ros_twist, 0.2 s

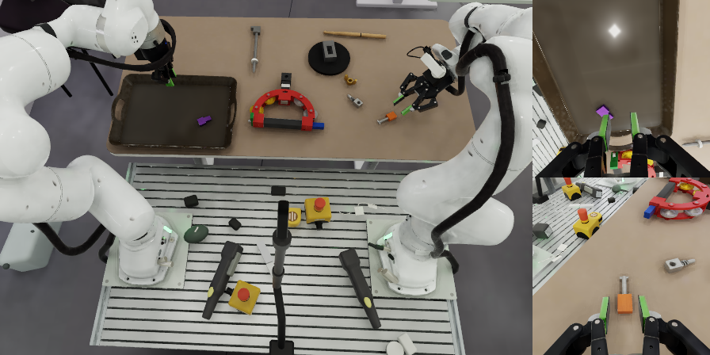R 406 -388 49, -42 73 -55, 87 50 0, 40. L 415 337 151, 0 -9 -100, 100 -6 0, 29. Camera -313 9 1073, 41 2 -91, 4 -100 -1

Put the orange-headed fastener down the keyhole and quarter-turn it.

right_twist: {linear: {x: -0.006, y: 0.017, z: -0.044}, angular: {x: 0.00, y: 0.00, z: 0.00}}
right_gripper: {position: 0.040}
left_twist: {linear: {x: 0.000, y: 0.000, z: 0.000}, angular: {x: 0.00, y: 0.00, z: 0.00}}
left_gripper: {position: 0.029}
